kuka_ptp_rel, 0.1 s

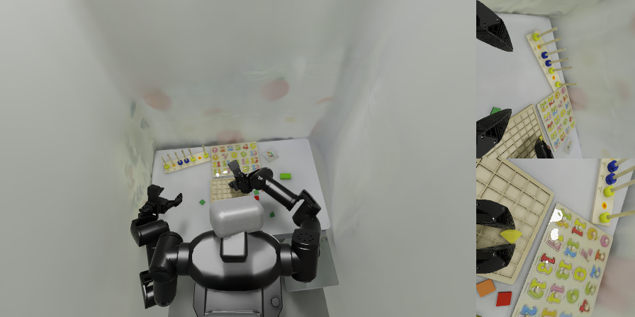R joints -46 -20 59 -88 -82 57 -44, 491 23 55, 43 26 -87, 50 -87 -1, 23. L joints 21 11 28 -153 -13 73 -55, 375 328 217, 76 -24 -60, -30 -95 1, 92. Camera -120 -21 1444, 49 1 -87, 0 -100 -1

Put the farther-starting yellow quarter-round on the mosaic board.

R: PTP_REL {A1 -1.74, A2 0.60, A3 2.28, A4 1.16, A5 2.72, A6 0.29, A7 4.88}
R: GRIP(7.9)
